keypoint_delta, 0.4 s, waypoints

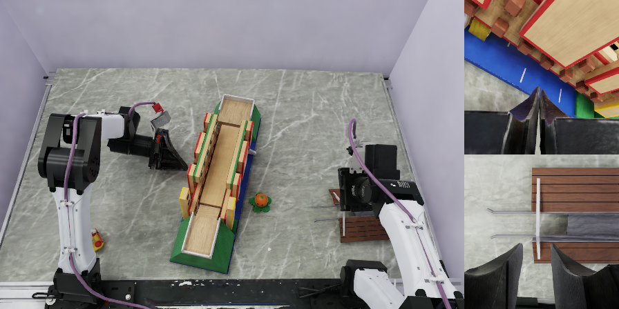R 314 868 402, -3 87 50, 100 0 7, 29. L -104 914 526, 98 15 -9, 2 -60 -80, 0. Camera 974, 3 85 52, 100 -3 0

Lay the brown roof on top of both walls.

R500521507494500498502500500 L500500500
